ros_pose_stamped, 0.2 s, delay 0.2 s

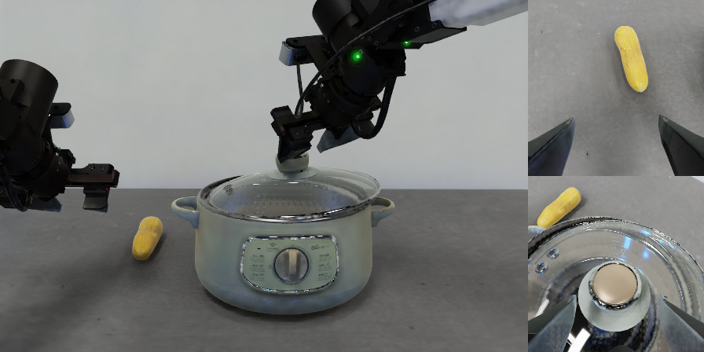R 341 -62 199, 62 37 -70, 57 -81 8, 63. L 341 241 122, 75 -13 -65, -14 -99 4, 66. Camera -334 -15 334, 97 1 -24, 1 -100 0
right_pose: {position: {x: 0.3414, y: -0.0619, z: 0.1991}, orientation: {x: -0.873, y: -0.293, z: -0.380, w: 0.082}}
right_gripper: {position: 0.0634}
left_pose: {position: {x: 0.3408, y: 0.2412, z: 0.1222}, orientation: {x: 0.906, y: -0.056, z: 0.417, w: 0.046}}
left_gripper: {position: 0.0662}

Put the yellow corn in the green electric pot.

right_pose: {position: {x: 0.3540, y: -0.0552, z: 0.1875}, orientation: {x: -0.871, y: -0.292, z: -0.386, w: 0.084}}
right_gripper: {position: 0.0633}
left_pose: {position: {x: 0.3408, y: 0.2413, z: 0.1224}, orientation: {x: 0.906, y: -0.056, z: 0.418, w: 0.045}}
left_gripper: {position: 0.0656}
